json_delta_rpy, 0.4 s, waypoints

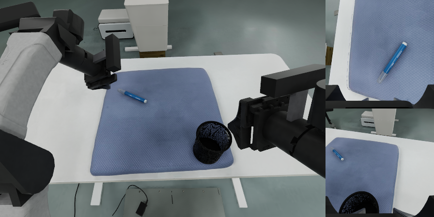R 309 -156 157, 82 25 -51, 29 -96 0, 48. L 520 222 97, 39 -42 -82, -92 -13 -37, 44. Camera 114 15 487, 60 3 -80, 1 -100 -2

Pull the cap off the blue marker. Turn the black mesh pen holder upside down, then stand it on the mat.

{"right": {"position": {"x": -6.2, "y": 3.1, "z": -22.0}, "rotation": {"roll": -0.8, "pitch": 1.6, "yaw": -0.2}, "grip": 0.67}, "left": {"position": {"x": 14.7, "y": -3.5, "z": -30.6}, "rotation": {"roll": 2.9, "pitch": -0.3, "yaw": -10.7}}}
